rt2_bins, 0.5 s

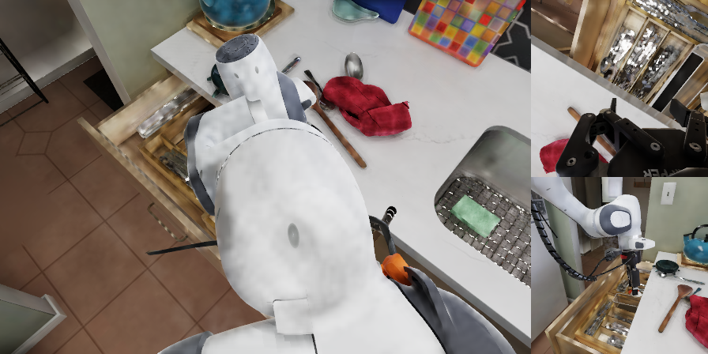R 506 -268 267, -13 -25 -96, 70 66 -27, 80. Camera 167 -13 952, 43 -24 -87, -51 -86 -2

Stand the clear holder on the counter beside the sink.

0 165 165 106 115 105 95 9
